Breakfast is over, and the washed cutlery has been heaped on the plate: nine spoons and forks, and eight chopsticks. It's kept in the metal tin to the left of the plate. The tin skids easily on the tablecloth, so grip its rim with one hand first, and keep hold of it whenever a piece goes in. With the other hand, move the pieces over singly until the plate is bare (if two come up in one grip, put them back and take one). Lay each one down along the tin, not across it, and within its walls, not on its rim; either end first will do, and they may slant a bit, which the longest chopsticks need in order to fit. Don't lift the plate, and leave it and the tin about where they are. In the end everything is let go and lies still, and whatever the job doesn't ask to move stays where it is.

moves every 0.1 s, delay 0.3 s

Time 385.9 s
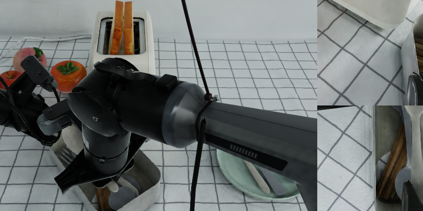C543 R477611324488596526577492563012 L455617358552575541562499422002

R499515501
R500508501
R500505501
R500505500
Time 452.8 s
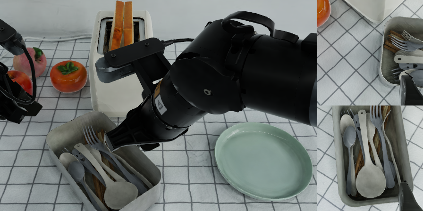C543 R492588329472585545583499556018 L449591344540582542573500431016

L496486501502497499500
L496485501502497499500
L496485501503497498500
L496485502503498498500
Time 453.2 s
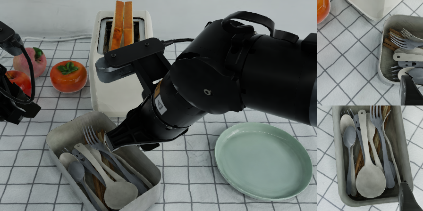C543 R492588329472585545583499556018 L449591343540582542573499432016

L496485502503498498500
L497484502503498498500
L497484502503498498500
L497484502503498498500
L497484503503498498500
L497484503503498498500
L498486503503498498500
L498487503503498498500
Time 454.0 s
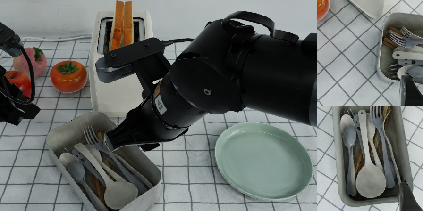C543 R492588329472585545583499556018 L449591343539582541574499432016

L498487503503498499500
L498487503503498498500
L499488503503498498500
L499488503503498499500
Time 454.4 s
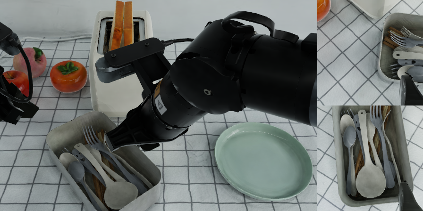C543 R492588329472585545583499556018 L449591343539582541574499432016

L499488503503498499500
L498489503503498498500
L497489504503498499500
L498489503503498499500
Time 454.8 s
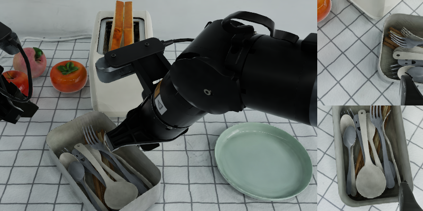C543 R492588329472585545583499556018 L449590343540582542574499432016

L499489503502498499500
L498489503502498499500
L497489503503498499500
L497489503503498499500
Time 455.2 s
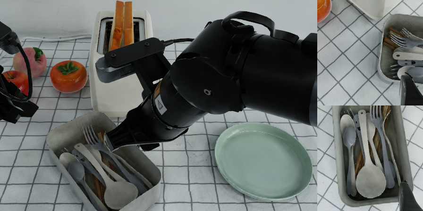C543 R492588329472585545583499556018 L449590343540582542574499432016

L497489503503498499500
L498489503503498499500
L498489503502498499500
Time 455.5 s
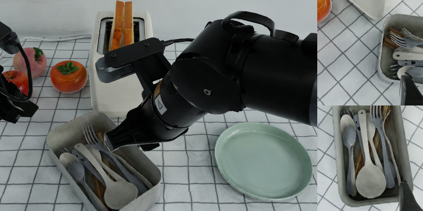C543 R492588329472585545583499556018 L449590343540582542574499433016

L498490503502498499500
L497490503503498499500
L497489504503498499500
done
